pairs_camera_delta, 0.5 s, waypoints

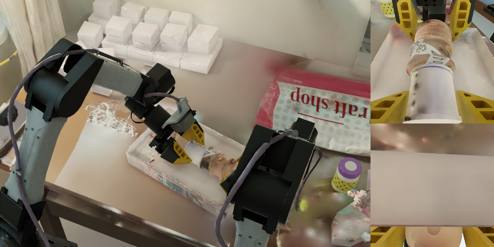R 108 111 1207, -59 13 80, -57 63 -53, 57. L 19 64 1249, 75 67 -2, -56 62 -55, 47. Camera 1052, 0 -64 -77

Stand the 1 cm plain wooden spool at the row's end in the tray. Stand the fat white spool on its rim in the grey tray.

R: position x=+0 y=-6 z=-4 rotation rx=-0.2 ry=+0.1 rz=-0.2 grip=+26 | L: position x=+2 y=-6 z=-5 rotation rx=+0.2 ry=+0.1 rz=-0.1 grip=+28
